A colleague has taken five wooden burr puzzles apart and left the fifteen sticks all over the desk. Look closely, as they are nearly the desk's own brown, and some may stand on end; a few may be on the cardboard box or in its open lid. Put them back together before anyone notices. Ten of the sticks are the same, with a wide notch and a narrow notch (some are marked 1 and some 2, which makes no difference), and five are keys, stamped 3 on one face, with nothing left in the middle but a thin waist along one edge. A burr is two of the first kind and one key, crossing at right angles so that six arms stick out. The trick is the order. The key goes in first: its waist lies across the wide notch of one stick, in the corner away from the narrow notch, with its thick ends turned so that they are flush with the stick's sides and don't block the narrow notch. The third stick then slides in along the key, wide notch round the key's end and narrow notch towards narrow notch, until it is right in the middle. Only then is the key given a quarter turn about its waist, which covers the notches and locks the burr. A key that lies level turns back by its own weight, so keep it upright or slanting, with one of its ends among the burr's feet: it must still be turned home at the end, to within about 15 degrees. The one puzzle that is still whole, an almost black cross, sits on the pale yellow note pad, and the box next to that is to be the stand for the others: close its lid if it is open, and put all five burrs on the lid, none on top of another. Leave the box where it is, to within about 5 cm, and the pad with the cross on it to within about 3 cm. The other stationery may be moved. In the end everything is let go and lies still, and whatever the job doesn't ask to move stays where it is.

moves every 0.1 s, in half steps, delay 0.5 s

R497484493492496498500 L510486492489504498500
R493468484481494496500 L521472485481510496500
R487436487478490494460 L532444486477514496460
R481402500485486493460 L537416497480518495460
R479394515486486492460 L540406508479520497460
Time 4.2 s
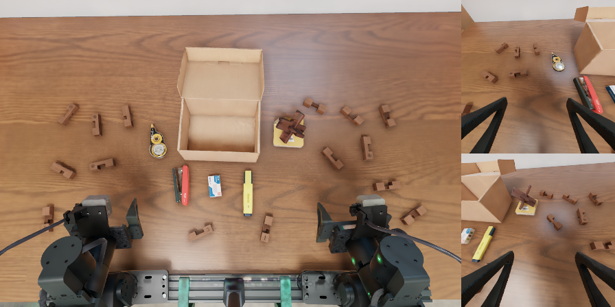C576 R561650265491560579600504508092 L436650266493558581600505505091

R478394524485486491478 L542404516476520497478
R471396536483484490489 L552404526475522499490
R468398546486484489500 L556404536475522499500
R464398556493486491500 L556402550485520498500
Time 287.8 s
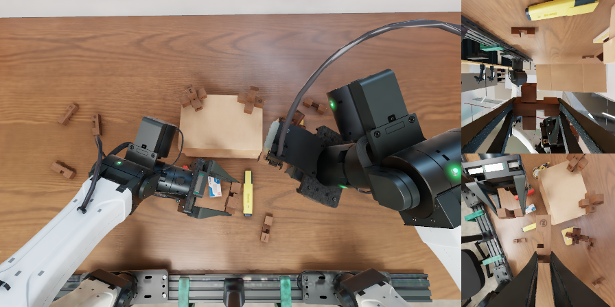C576 R524615276462591516534497594018 L503633266590536477524500597061

R482500475502496504490
R486498477
R488494481504498505490
R490492485505498503490
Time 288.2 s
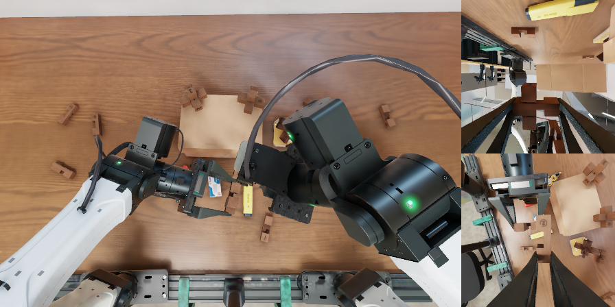C576 R516616271459590514531499595018 L503633266590536477524500597061

R491492488505498503490
R491494488505498503490
R491494488504498505490
R495492490504498505490
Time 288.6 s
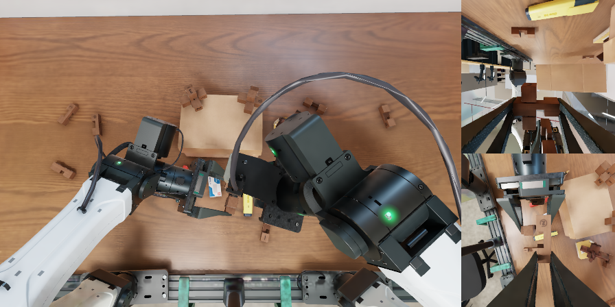C576 R512619267459591511527500596018 L503633266590536477524500597061

R499490495504498505490
R499488497504500505490
R499488497506500506490
R499488497506500506490
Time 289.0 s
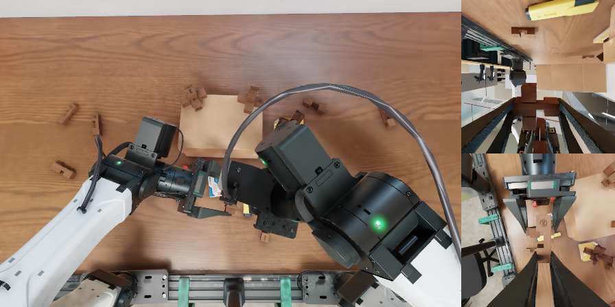C576 R511620265460591510525500597018 L503633266590536477524500597061

R499486497504500505490
R501486498
R500490500
R499492502
R499494502
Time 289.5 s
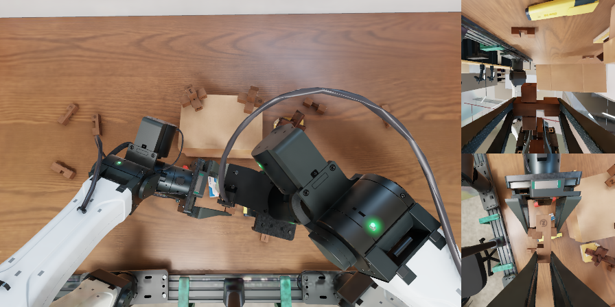C576 R510620264459591510525500597018 L503633266590536477524500597061

R497496501
R497496501
R499496502
R499496502
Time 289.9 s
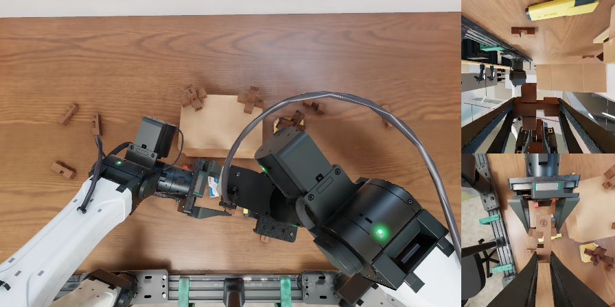C576 R510619264458590511525499597018 L503633266590536477524500597061

R497496501
R497496501
R499496502
R499496502
R497496501
R498504503506500506490
R498510503508500510490
R503520499507500509490
R510536495500500504490
R509542496500502504490
R509542496500502504490
R512536496499502502490
R512528496
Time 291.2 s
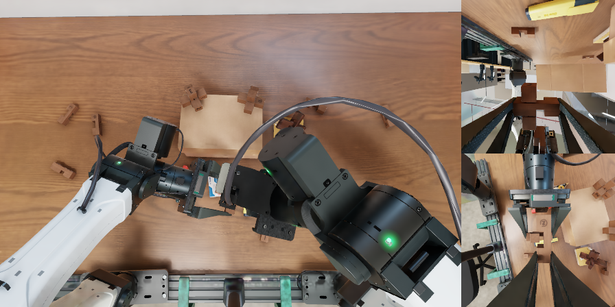C576 R509617266453586517525494597018 L503633266590536477524500597061

R512526496
R511524497
R511524497
R508522498
